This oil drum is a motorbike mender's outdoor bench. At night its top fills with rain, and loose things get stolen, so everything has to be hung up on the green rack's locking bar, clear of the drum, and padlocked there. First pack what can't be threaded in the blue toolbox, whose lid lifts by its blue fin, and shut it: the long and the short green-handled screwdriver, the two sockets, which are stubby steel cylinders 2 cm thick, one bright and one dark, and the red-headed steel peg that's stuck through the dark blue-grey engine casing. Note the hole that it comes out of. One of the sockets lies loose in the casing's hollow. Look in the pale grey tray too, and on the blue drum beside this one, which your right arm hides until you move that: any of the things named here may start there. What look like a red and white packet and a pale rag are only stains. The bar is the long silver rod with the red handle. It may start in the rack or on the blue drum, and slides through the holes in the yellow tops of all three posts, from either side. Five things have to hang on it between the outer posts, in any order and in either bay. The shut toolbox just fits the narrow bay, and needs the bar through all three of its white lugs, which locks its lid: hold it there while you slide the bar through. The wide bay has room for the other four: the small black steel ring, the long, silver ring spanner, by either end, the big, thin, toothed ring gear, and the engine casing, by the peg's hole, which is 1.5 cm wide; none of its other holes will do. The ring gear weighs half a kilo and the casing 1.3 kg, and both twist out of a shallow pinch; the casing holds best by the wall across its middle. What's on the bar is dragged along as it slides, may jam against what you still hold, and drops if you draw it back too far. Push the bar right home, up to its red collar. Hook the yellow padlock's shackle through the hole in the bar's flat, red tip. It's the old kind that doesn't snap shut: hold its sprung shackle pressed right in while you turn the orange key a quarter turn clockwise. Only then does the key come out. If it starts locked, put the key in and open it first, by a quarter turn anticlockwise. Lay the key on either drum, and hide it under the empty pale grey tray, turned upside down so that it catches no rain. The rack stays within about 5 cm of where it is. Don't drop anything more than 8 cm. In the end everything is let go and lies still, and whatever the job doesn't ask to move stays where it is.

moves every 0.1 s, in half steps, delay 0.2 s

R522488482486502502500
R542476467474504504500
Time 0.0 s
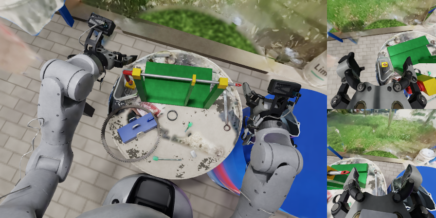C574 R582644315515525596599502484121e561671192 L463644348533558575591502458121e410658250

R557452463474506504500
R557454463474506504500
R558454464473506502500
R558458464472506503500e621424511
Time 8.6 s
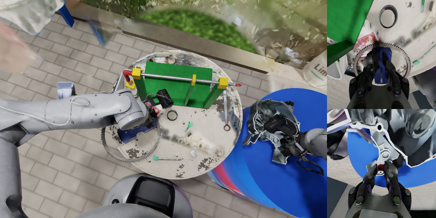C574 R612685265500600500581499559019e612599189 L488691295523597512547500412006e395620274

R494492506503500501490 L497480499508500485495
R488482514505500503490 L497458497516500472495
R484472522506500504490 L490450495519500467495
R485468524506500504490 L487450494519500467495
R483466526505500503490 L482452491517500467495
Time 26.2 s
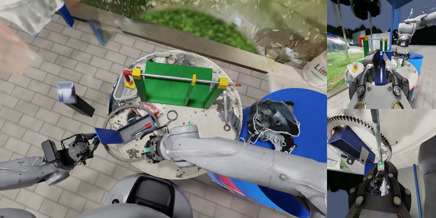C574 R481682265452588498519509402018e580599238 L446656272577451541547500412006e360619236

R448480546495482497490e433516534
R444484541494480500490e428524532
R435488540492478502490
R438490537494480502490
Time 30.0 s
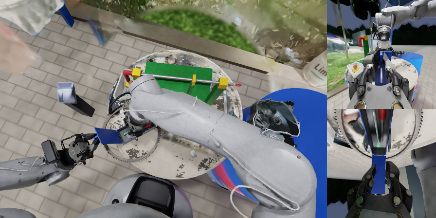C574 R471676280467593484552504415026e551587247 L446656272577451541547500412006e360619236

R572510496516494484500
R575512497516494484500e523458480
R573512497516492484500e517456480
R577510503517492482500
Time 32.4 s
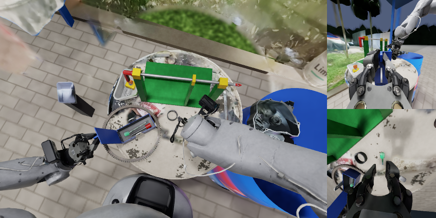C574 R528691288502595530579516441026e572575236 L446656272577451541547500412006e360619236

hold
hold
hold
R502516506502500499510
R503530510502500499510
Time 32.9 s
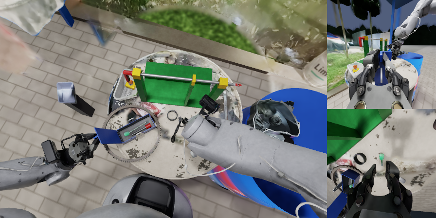C574 R529691288503595530579516441026e572576236 L446656272577451541547500412006e360619236

R502534506500500500507
R499520503
R499514504
R500514506
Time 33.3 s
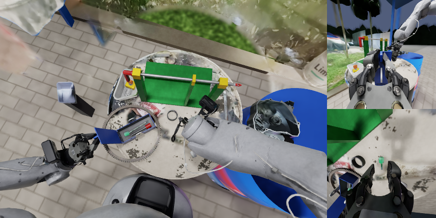C574 R529697289502595531579517441036e572579238 L446656272577451541547500412006e360619236

R501516504
R499516503
R499516504
R499516504
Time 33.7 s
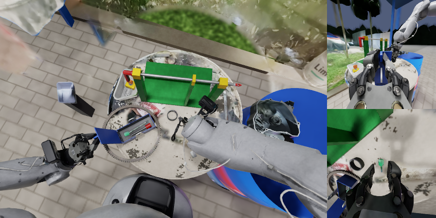C574 R529699291503595531579517441036e571581239 L446656272577451541547500412006e360619236

R499512504
R499506503
hold
hold
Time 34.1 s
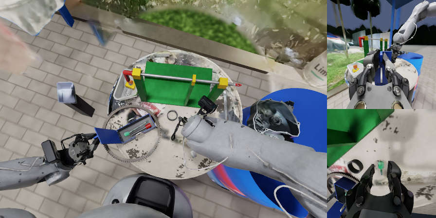C574 R529701291503595531579517441036e571583240 L446656272577451541547500412006e360619236

hold
R500500500500500500464
R500500500500500500464
R500500500500500500478
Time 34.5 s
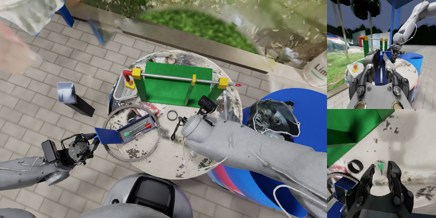C574 R529701291503595531579517441023e571583240 L446656272577451541547500412006e360619236

R500500500500500500486
R500500500500500500486
R500500500500500500486
R500472494
R498442488
R499424490
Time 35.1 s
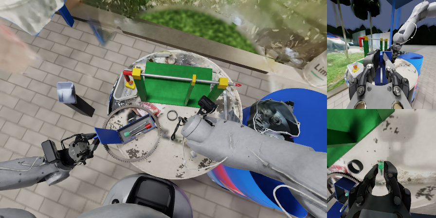C574 R529700290503595530579517441016e571581239 L446656272577451541547500412006e360619236

R499422492
R501452496
R501480502e511496490
Re510506497
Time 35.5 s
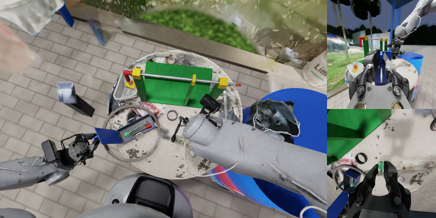C574 R529687289502595531579517441016e573574235 L446656272577451541547500412006e360619236

hold
hold
hold
R474502485490506501490
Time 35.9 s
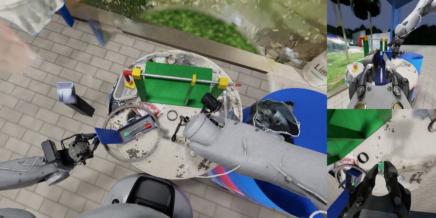C574 R529687289502595531579517441016e573574235 L446656272577451541547500412006e360619236

R448506469480512504490
R433508469481512506490
R433506475481514506490
R430502479481514506490
R432500484483514506490e444498520
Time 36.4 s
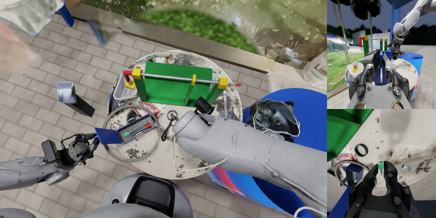C574 R518688282501599516571510431016e567575238 L446656272577451541547500412006e360619236

R432496497485514505490e439498520
R430492512485514505490
R426490520485516507490
R454496513491510505490
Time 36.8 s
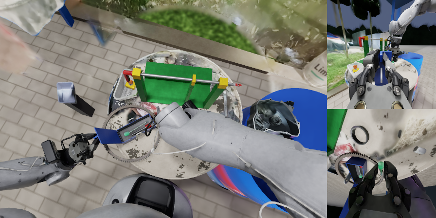C574 R504688280498600503562504422016e558576242 L446656272577451541547500412006e360619236

R457492516494508506490
R444486520489512510490e457508510
R429482527488512514490e449516512
R456490521494508506490
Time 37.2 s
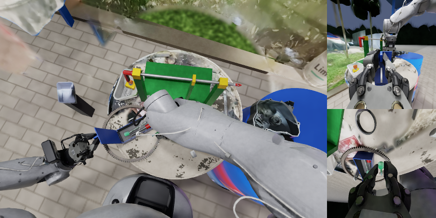C574 R493685283492600495555500417016e550579245 L446656272577451541547500412006e360619236

R457494524493508511490
R445494531490508516490
R442492534491508518490
R462514519495504512490
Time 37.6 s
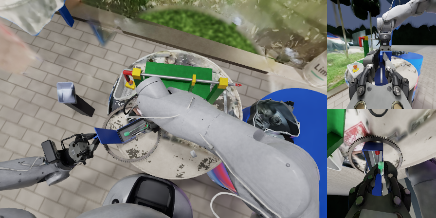C574 R483683289483598489550499413016e544583247 L446656272577451541547500412006e360619236

R482532508499502504490
R492536501
R494522500499502503490e504526505
R496518501e508524504
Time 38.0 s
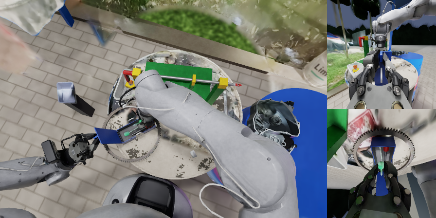C574 R478687291478597488548500413016e541590248 L446656272577451541547500412006e360619236

R498518501
R501516502
R499514503
R499514503
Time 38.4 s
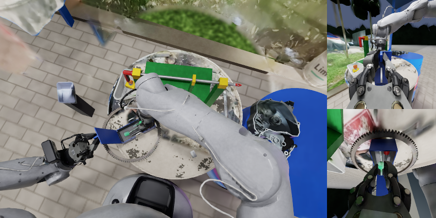C574 R478691291477596487548500412016e542593249 L446656272577451541547500412006e360619236

R498516501
R498514501
R500508500
hold
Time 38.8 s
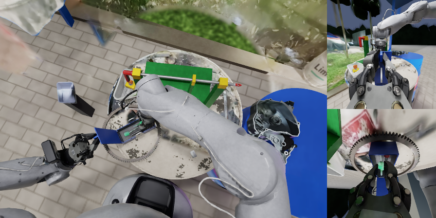C574 R478694291477596487548500412016e542595249 L446656272577451541547500412006e360619236

hold
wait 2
R500500500500500500514
R500500500500500500509
R498500501500500500506
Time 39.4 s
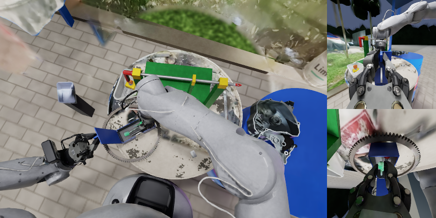C574 R478694291477596487548500412017e542596249 L446656272577451541547500412006e360619236

hold
hold
hold
R500466500
